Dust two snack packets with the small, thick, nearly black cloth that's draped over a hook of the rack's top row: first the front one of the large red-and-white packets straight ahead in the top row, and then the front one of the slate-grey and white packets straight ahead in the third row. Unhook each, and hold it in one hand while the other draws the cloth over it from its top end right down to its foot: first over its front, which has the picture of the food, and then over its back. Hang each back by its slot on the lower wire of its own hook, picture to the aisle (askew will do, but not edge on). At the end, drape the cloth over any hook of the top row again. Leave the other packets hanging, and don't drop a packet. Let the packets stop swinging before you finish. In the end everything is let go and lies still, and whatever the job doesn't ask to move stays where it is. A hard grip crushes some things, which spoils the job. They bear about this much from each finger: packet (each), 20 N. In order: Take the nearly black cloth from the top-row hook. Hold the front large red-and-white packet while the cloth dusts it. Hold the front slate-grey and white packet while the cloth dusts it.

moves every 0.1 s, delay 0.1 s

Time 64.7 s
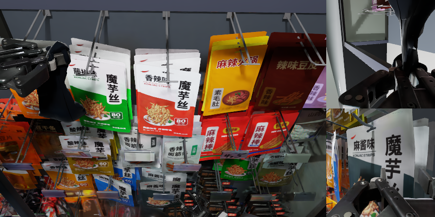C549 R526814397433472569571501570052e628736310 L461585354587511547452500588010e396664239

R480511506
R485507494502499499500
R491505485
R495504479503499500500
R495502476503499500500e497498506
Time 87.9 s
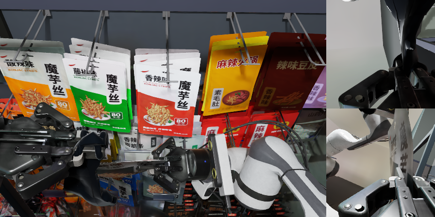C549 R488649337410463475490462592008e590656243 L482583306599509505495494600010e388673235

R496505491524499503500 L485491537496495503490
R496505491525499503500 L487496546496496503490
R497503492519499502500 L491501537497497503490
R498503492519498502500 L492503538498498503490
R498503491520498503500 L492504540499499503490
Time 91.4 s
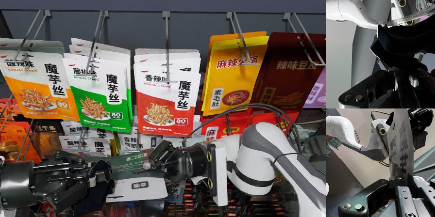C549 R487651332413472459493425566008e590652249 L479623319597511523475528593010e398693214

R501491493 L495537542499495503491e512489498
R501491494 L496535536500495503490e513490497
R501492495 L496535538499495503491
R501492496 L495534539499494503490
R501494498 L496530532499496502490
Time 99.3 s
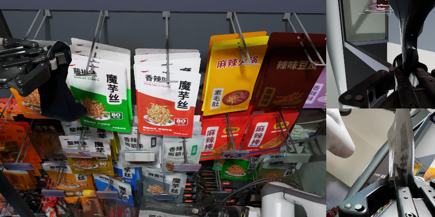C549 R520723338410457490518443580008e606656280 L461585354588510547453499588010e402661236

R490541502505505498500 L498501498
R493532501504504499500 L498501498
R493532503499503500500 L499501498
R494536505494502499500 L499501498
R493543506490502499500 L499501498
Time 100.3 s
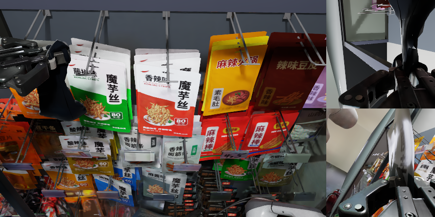C549 R511751341407464505523451584008e621674292 L461584354587510547452499588010e402661236

R497537511490502499500 L500502500
R496541513488502499500 L501502500
R494546514486503498500 L501502500
R496537514489502500500
R495538514489503500500e514542513
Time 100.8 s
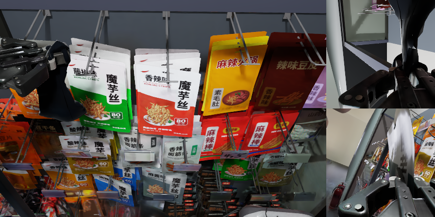C549 R508765342406469513524462589008e626685298 L461585354587510547452499588010e402661236

R495542516488503499500e513544512
R495548517486504498500
R497538515489504499500
R501539517488503503500
R506542520487502505500
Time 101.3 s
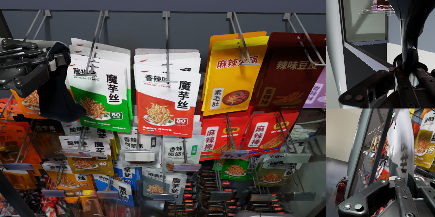C549 R505778345405474520527475593008e630698302 L461585354587510547453499588010e402661236

R510547523486502506500
R513549526485502508500e506559507
R515549528485502511500e505563503
R517546527485502512500
R519546525486502513500
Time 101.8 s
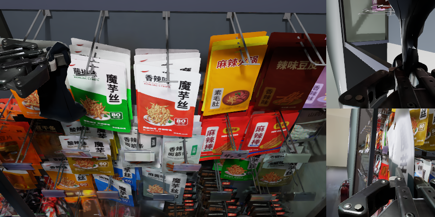C549 R507793352408473528530494595008e631713306 L461585354588510547453499588010e402661236

R520546524486501514500
R520545523487500514500
R520546524487500514500e492554502
R520546524486500514500e490553502
R519542522488500513500
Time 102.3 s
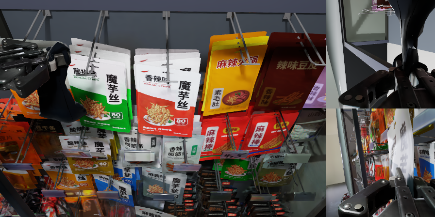C549 R512809360413467537533518593008e630731307 L461585354587510547453499588010e402661236

R512530527493502510500
R506518532497505506500
R505509528500504504500
R504501529500504503500
R505499528501504501500e494501513
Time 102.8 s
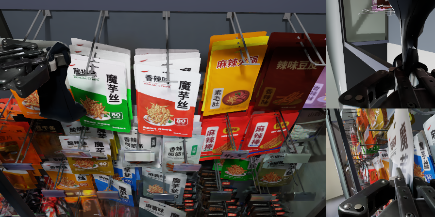C549 R512817368418463544535529589008e628743307 L461585354587510547453499588010e402661236

R506499523500504500500e495497516
R506495516
R507491510
R510488507503500499500
R511489504503500499500e501481511
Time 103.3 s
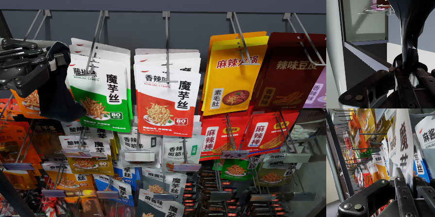C549 R511816375421462548538532587008e626744310 L461585354587510547452499588010e402661236

R512488503503500498500e501478512
R511487502503500498500
R511485500503499498500
R512483501503499499500
R512483501503499499500
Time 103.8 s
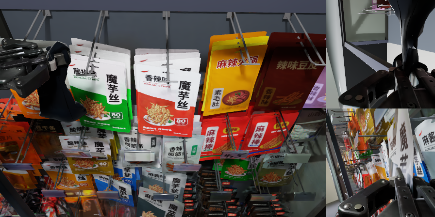C549 R511814376421463548538532587008e626741312 L461585354587510548452499588010e402661236

R512486501503500499500
R512489501503500499500e501481509
R512492501503500499500e500483508
R511493501503500499500
R511494500503500499500
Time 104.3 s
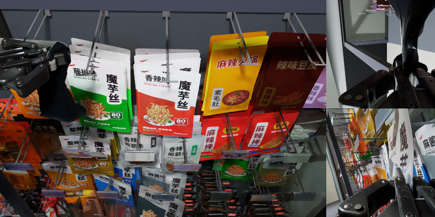C549 R511812376421463548538532587008e627739312 L461585354587510548452499588010e402661236

R512494500503500499500
R511495499503500499500
R508497499
R503499499
hold
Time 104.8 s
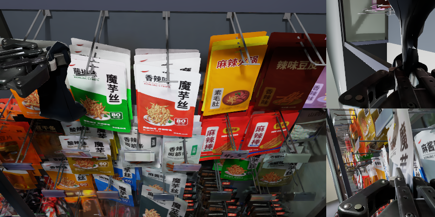C549 R514810376420462547538529588008e627736314 L461585354587510548452499588010e402661236

R498500499
R498500499
hold
hold
hold
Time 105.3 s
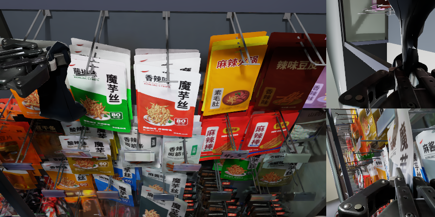C549 R514810375420462547538529588008e627735314 L461585354587510548452499588010e402661236

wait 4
R500500503499500500500
R500499505498499500500
R500499507498500500500
R499498509
R498499511499502500500
R498501512500503499500
R497504514501504498500e496505505
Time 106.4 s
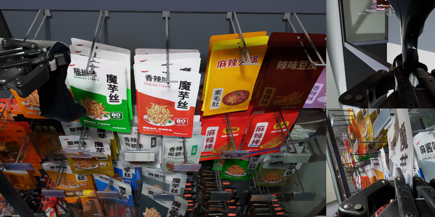C549 R514809377421462548539530587008e627735315 L461585354587510548452499588010e402661236

R497507515503505497500e495508506
R496510516505505497500
R496511518505505497500
R497512520506505497500
R497513521505506497500e490515511
